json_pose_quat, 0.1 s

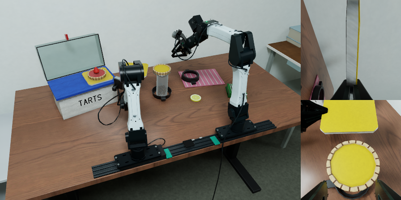R 413 -86 275, 33 71 -62, 91 -42 0, 47. L 434 136 163, 91 -41 2, -2 0 100, 8. Camera -728 453 922, 75 -27 -61, -33 -94 0
{"right": {"position": [0.413, -0.086, 0.275], "rotation": [0.235, -0.756, -0.487, -0.368], "gripper": 0.047}, "left": {"position": [0.434, 0.136, 0.163], "rotation": [0.598, 0.591, 0.377, 0.389], "gripper": 0.008}}

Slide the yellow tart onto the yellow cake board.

{"right": {"rotation": [0.235, -0.756, -0.486, -0.369], "gripper": 0.046}, "left": {"position": [0.434, 0.135, 0.154], "rotation": [0.593, 0.593, 0.385, 0.385], "gripper": 0.000}}
